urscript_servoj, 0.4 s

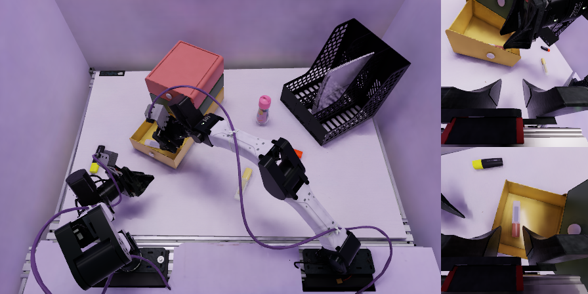R joints 50 145 127 -20 -21 -16, 375 234 84, 19 79 -58, 97 -23 2, 51. L joints 34 68 8 25 69 1, 246 281 84, 77 -60 -21, -44 -74 50, 50. Camera -171 25 972, 50 2 -86, 1 -100 -1
servoj([0.8799, 2.5282, 2.2214, -0.3527, -0.3620, -0.2846]) # right
rq_move(99) # right
servoj([0.5956, 1.1883, 0.1475, 0.4414, 1.2023, 0.0231]) # left
rq_move(101) # left

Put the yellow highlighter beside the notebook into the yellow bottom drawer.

servoj([0.8807, 2.3580, 2.0344, -0.3023, -0.3171, -0.3073]) # right
rq_move(99) # left
